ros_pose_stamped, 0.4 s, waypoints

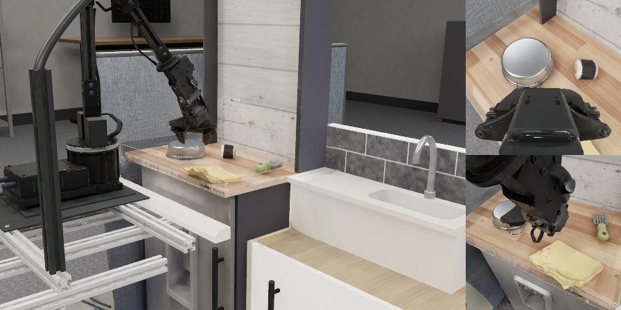R 259 40 62, 47 53 -70, 73 -69 -4, 43. Camera -426 -921 322, 62 75 -25, 77 -64 1
pose: {position: {x: 0.2591, y: 0.0401, z: 0.0620}, orientation: {x: -0.851, y: -0.358, z: -0.346, w: 0.169}}
gripper: {position: 0.0426}

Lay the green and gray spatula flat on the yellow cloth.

pose: {position: {x: 0.3006, y: -0.0283, z: 0.0574}, orientation: {x: -0.939, y: -0.281, z: -0.183, w: 0.082}}
gripper: {position: 0.0419}
